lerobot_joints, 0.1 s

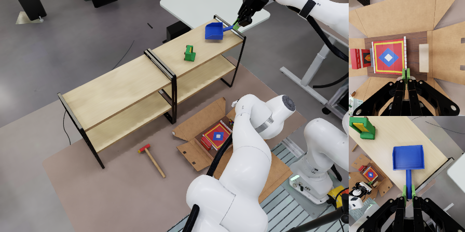R joints 91 -21 -80 -85 -6 100 -41, 612 -392 408, 28 33 -90, 76 -65 -1, 16. L joints -78 32 11 -86 19 111 -75, 320 -192 72, 35 22 -91, 2 -97 -23, 5. Camera 9 392 1150, 44 -32 -84, -60 -80 0
{"right_j1.pos": 91.2, "right_j2.pos": -20.8, "right_j3.pos": -80.5, "right_j4.pos": -84.7, "right_j5.pos": -5.6, "right_j6.pos": 100.3, "right_j7.pos": -40.6, "right_grip.pos": 18, "left_j1.pos": -77.9, "left_j2.pos": 31.6, "left_j3.pos": 11.2, "left_j4.pos": -86.4, "left_j5.pos": 19.3, "left_j6.pos": 111.1, "left_j7.pos": -74.9, "left_grip.pos": 6}

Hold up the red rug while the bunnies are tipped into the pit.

{"right_j1.pos": 89.9, "right_j2.pos": -21.4, "right_j3.pos": -79.9, "right_j4.pos": -87.5, "right_j5.pos": -5.8, "right_j6.pos": 102.6, "right_j7.pos": -40.9, "right_grip.pos": 0, "left_j1.pos": -77.7, "left_j2.pos": 31.7, "left_j3.pos": 11.3, "left_j4.pos": -86.4, "left_j5.pos": 19.3, "left_j6.pos": 111.6, "left_j7.pos": -75.0, "left_grip.pos": 0}
